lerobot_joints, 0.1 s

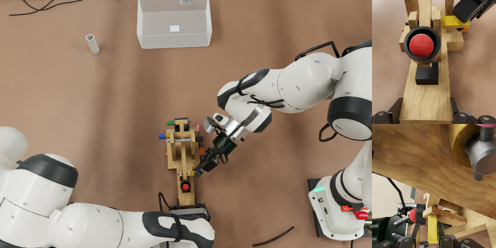R joints 69 20 -11 -143 98 117 -99, 66 -44 93, -61 66 -44, 61 4 -79, 27. L joints -123 43 12 -107 40 114 -144, -21 -5 20, 77 6 -64, 8 -100 0, 61. Camera -239 -15 1154, 42 1 -91, 0 -100 -1
{"right_j1.pos": 69.1, "right_j2.pos": 20.1, "right_j3.pos": -10.7, "right_j4.pos": -143.0, "right_j5.pos": 98.2, "right_j6.pos": 116.9, "right_j7.pos": -99.1, "right_grip.pos": 30, "left_j1.pos": -123.0, "left_j2.pos": 43.0, "left_j3.pos": 11.8, "left_j4.pos": -106.8, "left_j5.pos": 40.3, "left_j6.pos": 114.0, "left_j7.pos": -143.6, "left_grip.pos": 69}

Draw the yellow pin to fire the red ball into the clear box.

{"right_j1.pos": 68.9, "right_j2.pos": 21.1, "right_j3.pos": -10.6, "right_j4.pos": -142.3, "right_j5.pos": 98.2, "right_j6.pos": 116.7, "right_j7.pos": -99.1, "right_grip.pos": 31, "left_j1.pos": -123.0, "left_j2.pos": 43.1, "left_j3.pos": 11.7, "left_j4.pos": -106.8, "left_j5.pos": 40.5, "left_j6.pos": 114.4, "left_j7.pos": -143.6, "left_grip.pos": 23}
